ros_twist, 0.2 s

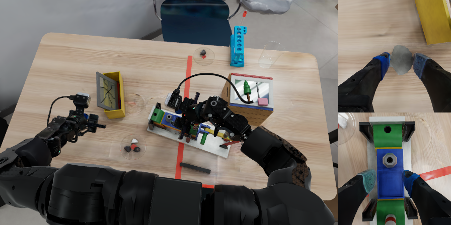R 296 43 97, 14 56 -82, 97 -24 0, 35. L 276 345 44, 52 -3 -85, -7 -100 -1, 31. Camera -6 22 863, 38 5 -92, 13 -99 0

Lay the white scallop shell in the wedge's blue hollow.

right_twist: {linear: {x: 0.025, y: -0.066, z: 0.077}, angular: {x: 0.05, y: 0.00, z: -0.41}}
right_gripper: {position: 0.026}
left_twist: {linear: {x: -0.033, y: -0.036, z: 0.138}, angular: {x: -0.05, y: -0.15, z: -0.27}}
left_gripper: {position: 0.000}
